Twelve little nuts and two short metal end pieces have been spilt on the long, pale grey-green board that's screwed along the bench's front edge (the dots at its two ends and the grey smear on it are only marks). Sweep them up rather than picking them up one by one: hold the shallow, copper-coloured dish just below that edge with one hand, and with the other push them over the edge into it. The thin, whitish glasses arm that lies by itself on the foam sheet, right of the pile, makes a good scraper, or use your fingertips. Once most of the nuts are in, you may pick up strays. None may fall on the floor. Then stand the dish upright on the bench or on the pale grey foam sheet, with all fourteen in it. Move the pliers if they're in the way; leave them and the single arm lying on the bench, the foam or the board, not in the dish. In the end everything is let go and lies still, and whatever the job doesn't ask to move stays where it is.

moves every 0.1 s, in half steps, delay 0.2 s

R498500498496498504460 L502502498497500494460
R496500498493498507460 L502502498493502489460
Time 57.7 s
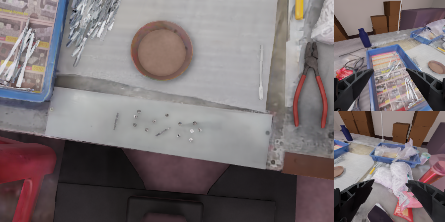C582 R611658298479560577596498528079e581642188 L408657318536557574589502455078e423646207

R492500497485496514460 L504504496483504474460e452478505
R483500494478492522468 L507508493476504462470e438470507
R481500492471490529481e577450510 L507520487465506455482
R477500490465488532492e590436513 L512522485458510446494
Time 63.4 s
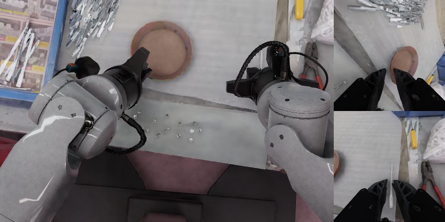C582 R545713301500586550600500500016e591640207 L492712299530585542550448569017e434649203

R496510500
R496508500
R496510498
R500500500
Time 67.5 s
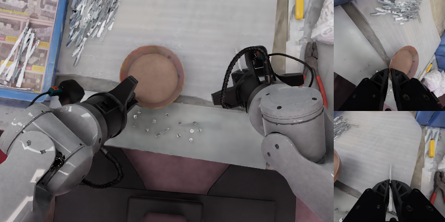C582 R536709299488586549597500523005e595638210 L488704286535585540557447563002e425642193

R449498489500462498496 L443502383498528502499e433392441
R449498489502462500496e515480551 L436504388498528502499
R451500491502462498496e512480555 L432506389498530502499
R453500493502460498496 L436528406498526502499
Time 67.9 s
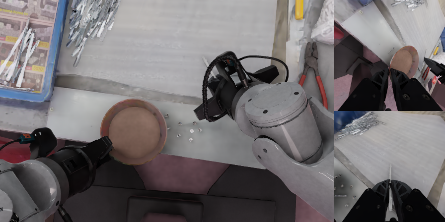C582 R523709295473586543585501553005e597635218 L477703261543585532568447550002e409621179

R449498491500460500496 L439550420496522502499
R449498491500462498496 L454574451496514502498
R447496494502462498496 L471588473498508502498
R445498492502462500496 L491590491e523556510
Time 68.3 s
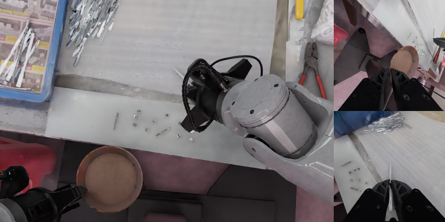C582 R512709292462587533567501575005e599632228 L466710244547585523576447538002e399606178

R447498492502462500496 L500590498e533564507
R447502494502462500496 L516566516
R447504494502464500496e473484563 L525544531
R447510494502468498496 L536518554
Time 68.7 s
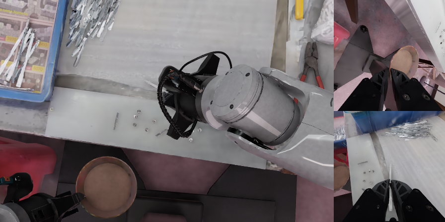C582 R501709289455587521544501590005e595630238 L464727242547585522578448536002e403615180

R447514494502470498496 L539502566
R449516491500474500496 L537494564
R455518493500476500496 L530494555
R474512499502486500496 L517498528
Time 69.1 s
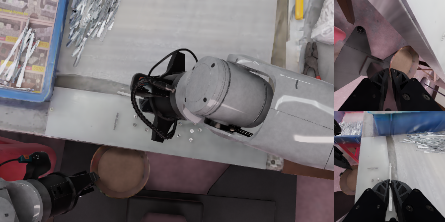C582 R490711287451587511523501597005e589629249 L470730252547586521578449536002e407625184

R492504503 L507500511
L504502498
hold
hold
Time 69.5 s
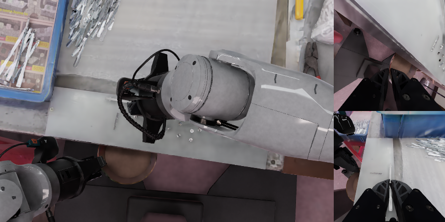C582 R486713286450587507514500599005e585629253 L473730257547585522578448536002e409629186

R498508502
R498518502
R498514496
R499506492
R493502475
R489502457
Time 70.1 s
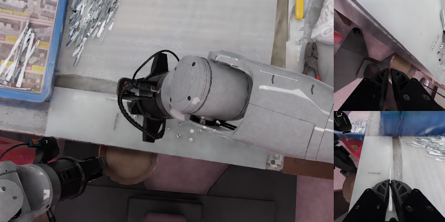C582 R486715286450587508515499599005e585629253 L473730257547585522577448536002e409629186

R484502443
R484502443
R486502443
R486502445
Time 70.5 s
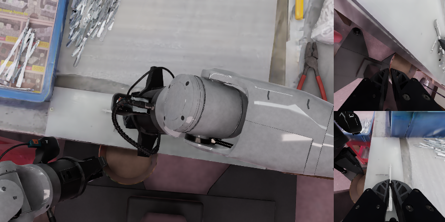C582 R484715279451587508515499599005e585631250 L473730257547585522577448536002e409629186

R489502451
R489502455
R490502461
R490502461
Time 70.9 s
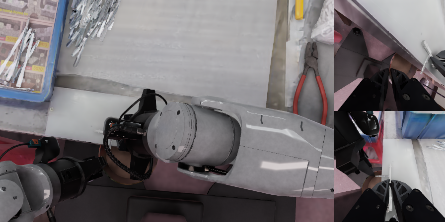C582 R481715271450586508515499599005e585634246 L473730257547585522577448536002e409629186

R495502474
R498502484
R499502494
R499502494
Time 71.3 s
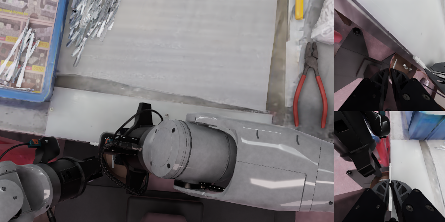C582 R479715265450586508515499599005e584635244 L473730257547585522577448536002e409629186

R501502494
R501502494
R502502496
hold
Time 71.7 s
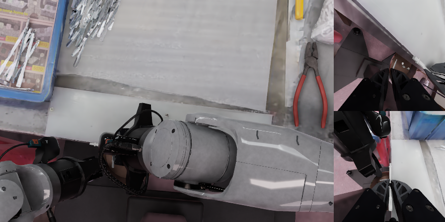C582 R479715265450586508514499599005e585635244 L473730257547585522578448536002e409629186

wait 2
R500492498
R500480498
R520480514 L512500497
R540486534 L525500493
R574492556 L539498490
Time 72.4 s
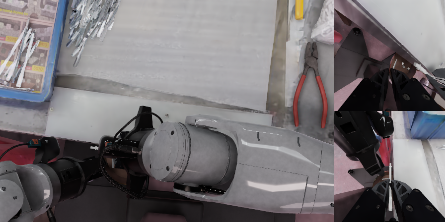C582 R480713263451587506514501599005e586634244 L473730257547585522578448536002e410629186

R592490569 L543498491
R600490574 L543498491
R598490572 L541496490
R573496565 L543496489
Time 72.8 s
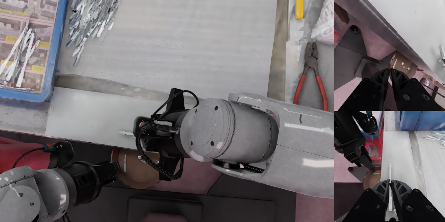C582 R495712272450587506514502599005e595627244 L480730255547586522578448536002e413631185

R549502559 L543498489
R518506534 L543498489
R506510519 L541498490
R497510506 L537498490
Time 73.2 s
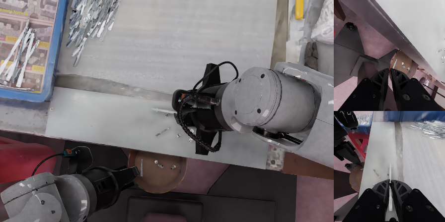C582 R508713282451587506514501599005e601621244 L488730253547586522578448536002e417633184

R496512504 L531498493
R496506502 L515500494e517504492
R496502498 L506500497e511502493
R496502480
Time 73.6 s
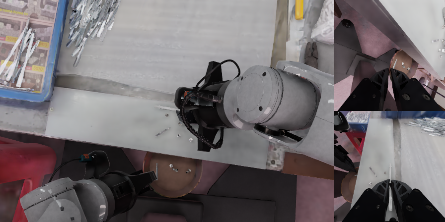C582 R508715283450587507514500599005e601621244 L495730251547585522578448536002e421634183

R494502460
R492502447e509514469
R492502443e508514465
R492502443
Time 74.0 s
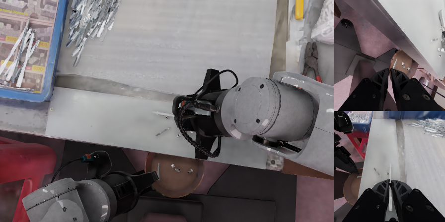C582 R507715278451587508514499599005e601622242 L495730251547585522577448536002e422635182

R492502445
R495502450
R495502456
R496502462
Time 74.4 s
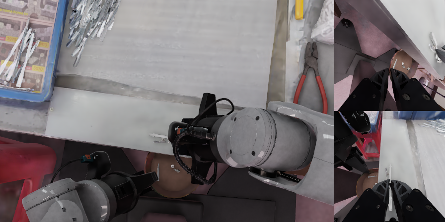C582 R506715268450586508515499599005e603624237 L495730251547585522578448536002e422635182

R496502464
R497502476
R499502490
hold
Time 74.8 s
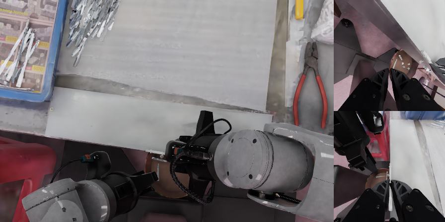C582 R505715262450586508514499599005e604624234 L495730251547585522577448536002e422635182

hold
hold
hold
hold
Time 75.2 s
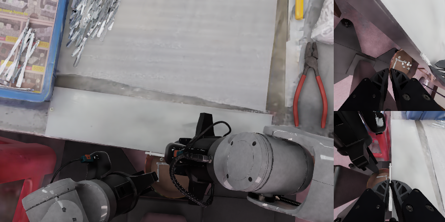C582 R505715261450586508514500599005e604624234 L495730251547585522578448536002e422634182

hold
R502492500 L477500496
R502482502 L453500491
R513484525 L430502485
R523488550 L424500484
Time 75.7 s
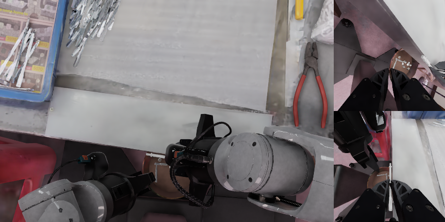C582 R505714260451587507514500599005e604624234 L493730250548585522577447536002e420633182

R535496567 L420502484
R537496568 L420502484
R528504551 L420502482
R514510535 L417504481e473462491
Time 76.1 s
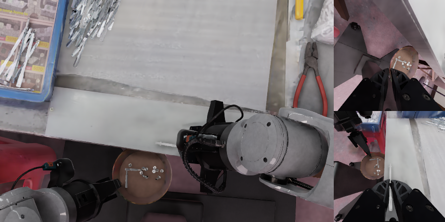C582 R510713267451587506514501599005e606621235 L478730248548585522577447536002e411626181

R504506516 L437492475e480460484
R497500510 L454482469
R499498508502500500516 L482448482
R499498508502500500516 L494422497
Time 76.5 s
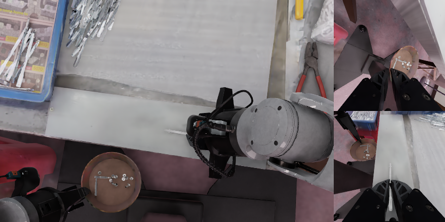C582 R513715271451587507514501599005e606620236 L464729243547585522577448536002e406618179

R501498508502502500513 L503410508
R503496510 L505412506
R513478507 L525424529500494500498e516486476
R522460502 L542434552500488500498e534522478
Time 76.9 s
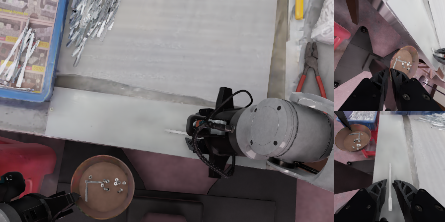C582 R513715272451587507515500599019e606619236 L463714242547585522577448536002e403609175

R537440508 L560456586504478498498
R550430515 L567478601504472498498
R561426526e538448464 L574490609504472498498
R564426531e534448462 L572492613504472498498
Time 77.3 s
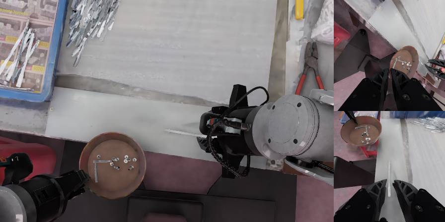C582 R519707272451587507515501599020e611614233 L470705253543586526573450546002e410614173

R563432529 L564496614504474496498
R560434530 L559496616504476496498
R545448525 L551500617502476498498e590584573
R532460521 L547500618502476500498e593572579
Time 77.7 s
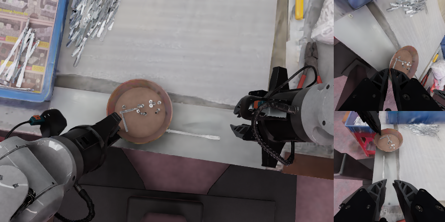C582 R531695276451587506515501599020e617604227 L482704272538586534564449557002e423633180

R515476508 L539506600502480500498
R503488506 L533510583502484498498
R494494501 L519526546500492500498
R494496501 L510538519
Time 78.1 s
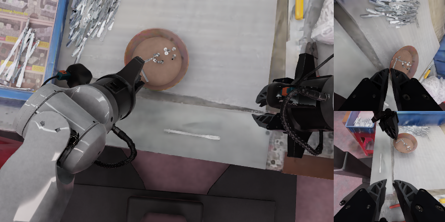C582 R539688279451587507516500599020e619598223 L491706296532585541552448568002e440647195

R494496501 L502536504
R494496501 L500524500
R496496502 L500510502
R498496502
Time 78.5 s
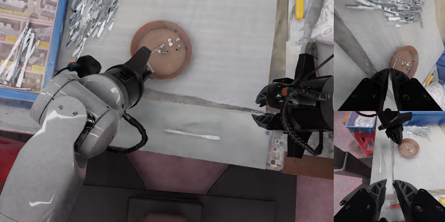C582 R539688279451587507515500599020e619598223 L493712300531585542551448569002e443650199

hold
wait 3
L498500500500500500514
L498500500500500500514
L500500500500500500511
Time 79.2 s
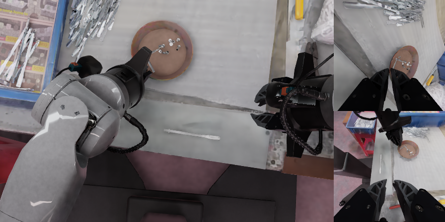C582 R538687280451587508515500599020e619598224 L493713300531585542551448569004e443650199

hold
hold
hold
hold
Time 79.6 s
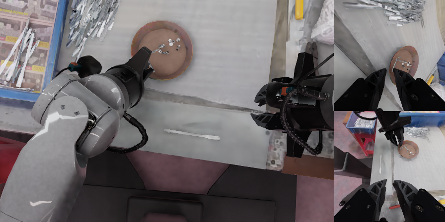C582 R538687280451587508515500599020e619598224 L493713300531585542551448569015e443650199

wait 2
L493482493
L488466485
L486444481
L486430479
L488418485
L491416489
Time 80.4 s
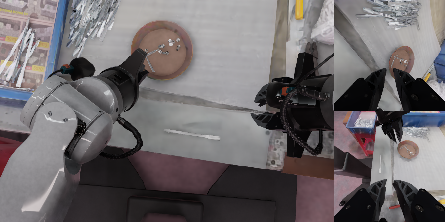C582 R538687280451587508515500599020e619598223 L490705297530586542551448569015e441649196

L495432494
L498448498e514500497
L500474498e514500497
L500490500
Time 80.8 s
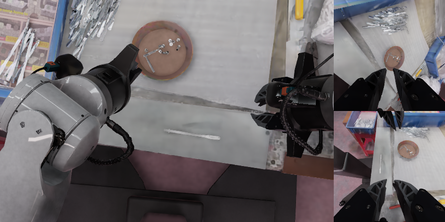C582 R538687280451587508515500599020e619598223 L489691295530586542551448569015e441648195

hold
hold
hold
hold
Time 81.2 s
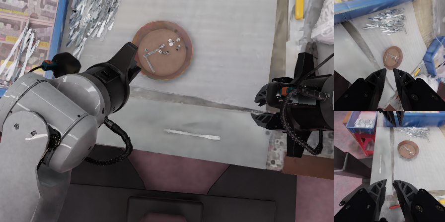C582 R538687280451587508515500599020e619598223 L489689295530585542551448569015e442648194

hold
hold
hold
hold
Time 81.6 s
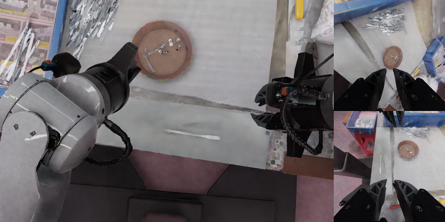C582 R538687280451587508515500599020e619598223 L489689295531585542551448569015e443648194

hold
hold
hold
hold
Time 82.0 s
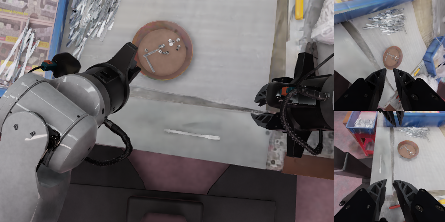C582 R538687280451587508515500599020e619598223 L489689295531585542551448569015e443648194

hold
hold
hold
hold
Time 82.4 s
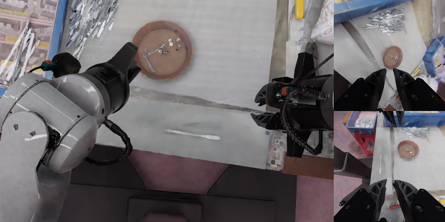C582 R538687280451587508515500599020e619598223 L489689295531585542551448569015e443648194

done
